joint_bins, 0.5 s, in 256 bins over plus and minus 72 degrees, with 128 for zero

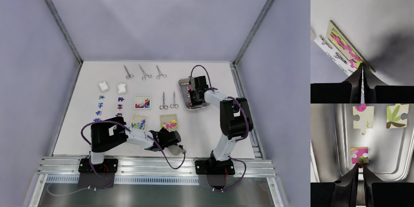R joints 10 104 62 -19 -2 -2, 385 -226 21, 47 12 -87, 23 -97 -1, 6. L joints -76 110 54 -2 -29 67, 205 -49 14, 59 -33 -74, -50 57 -65, 0. Camera -176 0 942, 52 1 -86, 2 -100 0

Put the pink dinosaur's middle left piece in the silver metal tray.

128 124 128 129 127 128 66 128 128 128 127 129 128 0
